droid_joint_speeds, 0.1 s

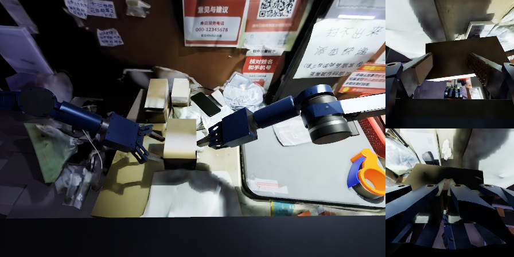R joints -11 38 -126 -113 -27 6, 341 -33 149, 12 68 -72, -99 2 -14, 0. L joints 19 25 -117 58 -24 59, 326 96 139, 5 -71 -70, 100 -2 9, 60. Torso joints 37. Base. Head 0 53. Camera 23 1 648, 60 -1 -80, -1 -100 0

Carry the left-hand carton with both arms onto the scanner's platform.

[-0.07, -0.17, -0.10, 0.05, 0.04, -0.12, 1.00, -0.07, 0.17, 0.04, 0.28, 0.02, -0.37, 0.21, 0.000, 0.000, 0.000, 0.00, 0.00, 0.00]
